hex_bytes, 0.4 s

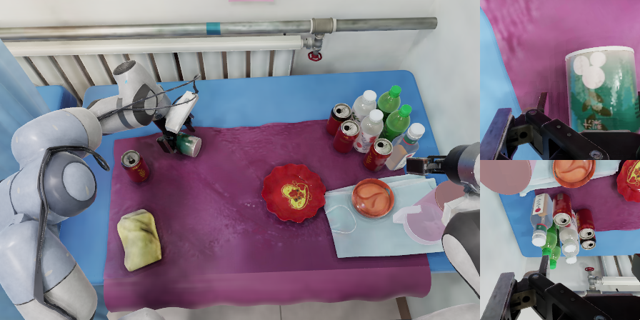R 389 739 365, -2 87 49, -100 0 -4, 88. L -194 1115 629, 36 92 -15, -41 1 -91, 88. Camera 1142, -2 89 45, 100 2 0

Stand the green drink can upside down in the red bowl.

80080080080080080000A82D8017EE7FB4F57F5011
